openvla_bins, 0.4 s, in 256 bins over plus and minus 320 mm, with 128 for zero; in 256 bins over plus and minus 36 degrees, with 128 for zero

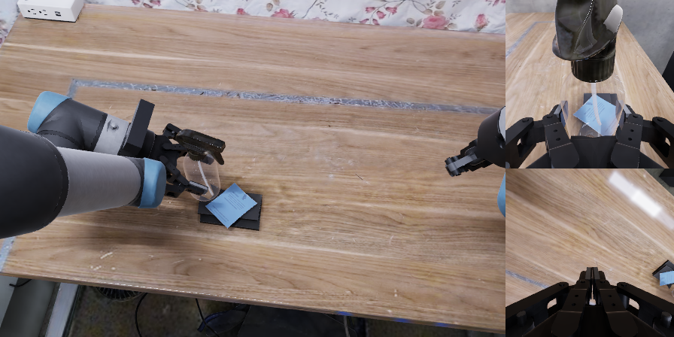R 309 -4 758, -15 29 95, -89 37 -26, 1. L -92 9 925, 87 35 33, -13 84 -53, 56. Camera 877, 0 -54 -84

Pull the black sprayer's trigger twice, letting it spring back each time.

128 128 128 128 128 128 0 213 120 135 129 160 178 49
